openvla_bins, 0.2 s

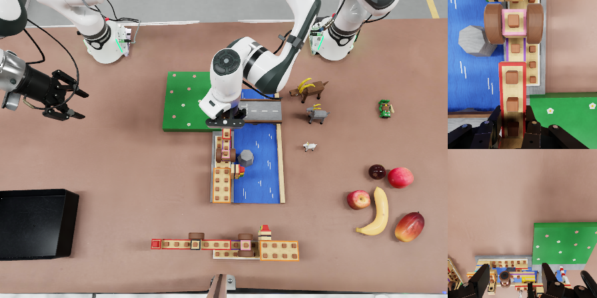R -427 -130 811, 49 28 83, 0 -95 32, 68. L 12 -101 994, 2 32 95, -100 -3 3, 32. Camera 1047, -2 -33 -94

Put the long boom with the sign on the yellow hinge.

128 128 128 128 128 128 193 128 129 130 128 128 128 1
